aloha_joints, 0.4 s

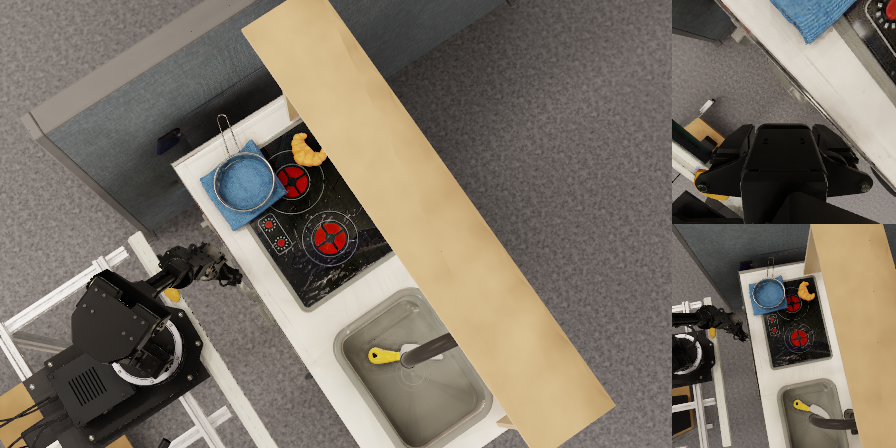R joints 24 -2 66 1 25 -26, 144 54 -5, 3 -2 -100, 75 -66 3, 56. Camera 206 -221 1662, 9 15 -99, 85 -53 0
[0.417, -0.035, 1.147, 0.022, 0.437, -0.459, 1.00]

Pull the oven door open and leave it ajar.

[0.428, 0.319, 1.156, 0.275, 0.100, -0.734, 1.00]
